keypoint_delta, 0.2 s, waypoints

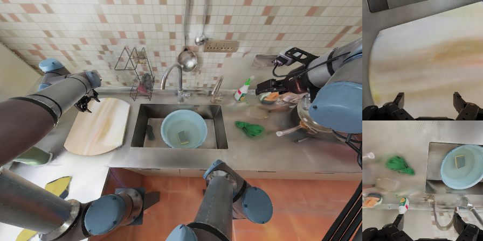R 335 351 325, -4 88 47, -100 -2 -3, 88. L -575 653 471, 2 100 -2, -26 -2 -97, 87. Camera 966, 0 87 49, 100 0 0

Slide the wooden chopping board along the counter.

L377530498518502497479499513
